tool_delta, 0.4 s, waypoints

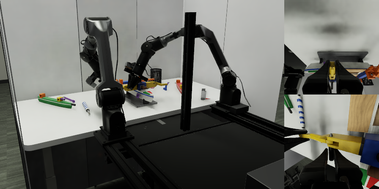R -63 345 1258, -44 87 -24, 76 50 42, 10. L -153 347 1241, 47 84 26, -49 0 87, 9. Camera 453, 0 29 96, 100 1 0

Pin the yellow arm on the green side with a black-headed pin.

R500500500500500500490 L505500511499484500496
